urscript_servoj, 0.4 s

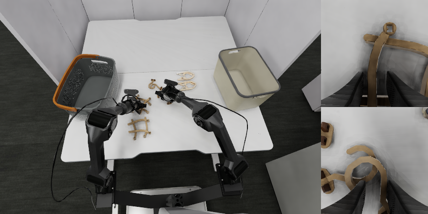R joints 34 141 -110 -20 50 69, 475 -41 18, 36 -4 -93, -35 -93 -10, 27. L joints -21 119 -63 51 13 -64, 440 176 25, 53 -1 -85, -11 -99 -5, 28. Camera -117 46 993, 48 -3 -88, -6 -100 0
servoj([0.6000, 2.4692, -1.9212, -0.3529, 0.8703, 1.1997]) # right
rq_move(186) # right
servoj([-0.3697, 2.0702, -1.1009, 0.8855, 0.2293, -1.1164]) # left
rq_move(182) # left

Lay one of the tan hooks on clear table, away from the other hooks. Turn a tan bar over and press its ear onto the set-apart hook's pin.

servoj([0.5938, 2.4698, -1.9163, -0.3543, 0.8791, 1.2027]) # right
rq_move(255) # right
servoj([-0.3629, 2.0692, -1.1003, 0.8834, 0.2321, -1.1167]) # left
rq_move(184) # left
